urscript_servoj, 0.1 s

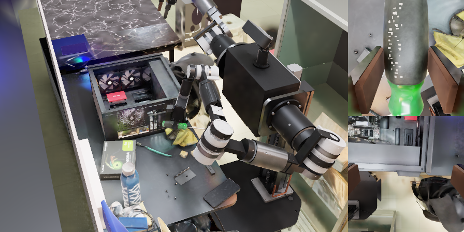R joints 58 33 9 -98 123 128 52, 252 -534 503, 30 -1 -96, 2 -100 1, 74. L joints -26 105 -4 -86 -104 85 -71, 374 -26 235, 17 -11 -98, -53 -85 0, 32. Camera 821 1153 1392, -26 -70 -66, -94 35 0
servoj([1.0132, 0.5700, 0.1521, -1.7026, 2.1499, 2.2299, 0.9127]) # right
rq_move(0) # right
servoj([-0.4471, 1.8349, -0.0737, -1.5047, -1.8103, 1.4789, -1.2344]) # left
rq_move(144) # left

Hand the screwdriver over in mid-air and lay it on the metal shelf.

servoj([-0.4640, 1.8464, -0.1201, -1.4838, -1.8269, 1.4951, -1.0829]) # left
rq_move(255) # left
